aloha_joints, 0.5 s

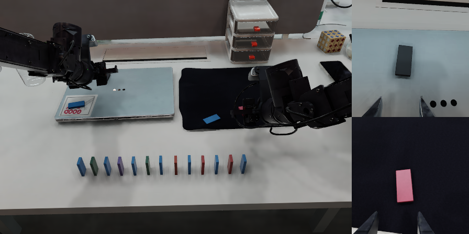R joints 18 97 45 11 8 13, 415 -178 50, 74 12 -66, 8 -99 -9, 36. L joints -6 121 85 -5 3 -7, 573 239 69, 73 -11 -68, -5 -99 11, 36. Camera -100 35 520, 74 -2 -68, -5 -100 -3
[-0.103, 2.112, 1.491, -0.087, 0.047, -0.121, 0.41, 0.322, 1.688, 0.794, 0.188, 0.139, 0.225, 0.42]

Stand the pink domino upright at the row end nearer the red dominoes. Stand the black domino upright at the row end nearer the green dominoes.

[-0.101, 2.172, 1.497, 0.064, 0.056, -0.012, 0.43, 0.307, 1.747, 0.753, 0.366, 0.124, 0.096, 0.43]
